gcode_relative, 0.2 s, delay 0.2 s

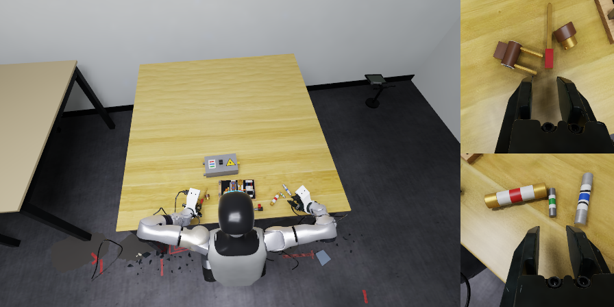R 238 -280 38, 58 51 -63, 65 -76 -1, 25. L 227 180 41, 60 -19 -77, -32 -95 -1, 24. Camera -199 20 1181, 53 -1 -85, -3 -100 -1

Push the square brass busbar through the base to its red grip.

T1 G91 G1 X0.0 Y0.0 Z0.0 A0.0 B0.0 C0.0 S25.6
T2 G91 G1 X0.4 Y-0.9 Z-0.2 A0.2 B0.0 C0.0 S23.7
